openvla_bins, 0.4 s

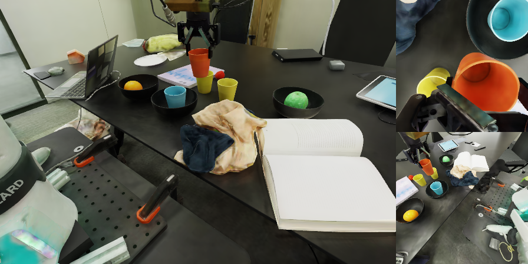R 4 -263 722, 4 79 62, -91 -23 35, 78. Camera 419, -2 -80 -60

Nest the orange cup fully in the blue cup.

96 135 120 127 120 122 110
